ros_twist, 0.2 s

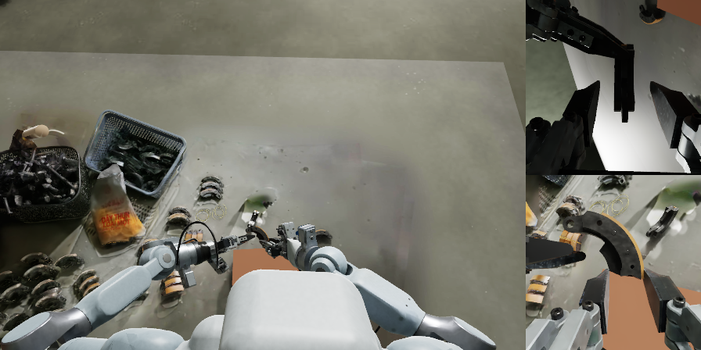R 390 43 198, 42 56 -71, 40 -82 -41, 29. L 390 94 216, 40 -82 -40, 4 45 -89, 42. Camera -1 30 1442, 45 2 -89, 3 -100 -1

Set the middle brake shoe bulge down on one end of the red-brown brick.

right_twist: {linear: {x: 0.000, y: 0.000, z: 0.000}, angular: {x: 0.00, y: 0.00, z: 0.00}}
right_gripper: {position: 0.000}
left_twist: {linear: {x: 0.032, y: -0.076, z: -0.046}, angular: {x: 0.00, y: 0.00, z: 0.00}}
left_gripper: {position: 0.042}
